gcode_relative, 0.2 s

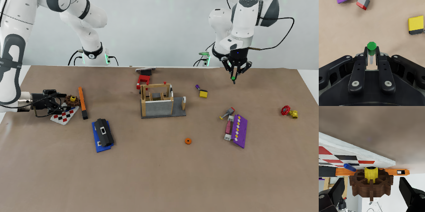R 431 -451 31, -40 76 -51, -88 -47 -1, 88. L 354 364 144, 18 10 -98, -43 -89 -18, 17. Camera 1073 -34 853, -60 3 -80, 2 100 3

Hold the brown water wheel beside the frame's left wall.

T1 G91 G1 X0.1 Y0.4 Z0.1
T2 G91 G1 X3.9 Y-0.5 Z2.5 A-3.8 B0.3 C6.6 S0.1
